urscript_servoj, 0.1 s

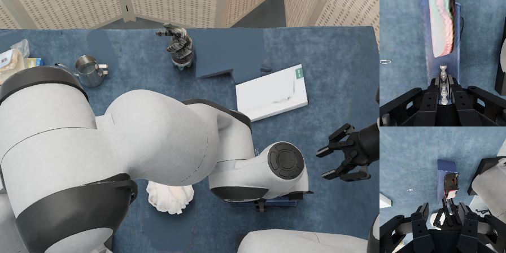R joints -3 -13 -40 -155 11 109 -1, 227 -362 167, -22 60 -77, -97 -8 22, 48. L joints -40 19 -26 -139 20 154 -41, 175 -206 61, 0 0 -100, -100 -4 0, 11. Camera 11 -40 1017, 33 1 -94, 3 -100 0
servoj([-0.0514, -0.2329, -0.6943, -2.6979, 0.1935, 1.8957, -0.0261]) # right
rq_move(110) # right
servoj([-0.7004, 0.3354, -0.4592, -2.4204, 0.3506, 2.6959, -0.7126]) # left
rq_move(223) # left

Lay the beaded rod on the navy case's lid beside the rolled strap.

servoj([-0.0517, -0.2347, -0.6949, -2.6997, 0.1915, 1.8961, -0.0250]) # right
rq_move(116) # right
rq_move(245) # left
